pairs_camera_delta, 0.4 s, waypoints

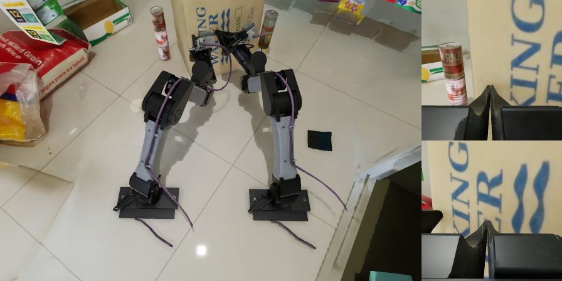R 28 -410 901, -63 -75 -18, 68 -65 35, 0. L -65 -386 892, -28 -96 4, 95 -27 17, 0. Camera 856, 2 -45 -89

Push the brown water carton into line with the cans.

R: position x=-1 y=+0 z=+21 rotation rx=-1.6 ry=+0.3 rz=+0.4 | L: position x=+0 y=+0 z=+3 rotation rx=-0.6 ry=-0.2 rz=+0.2
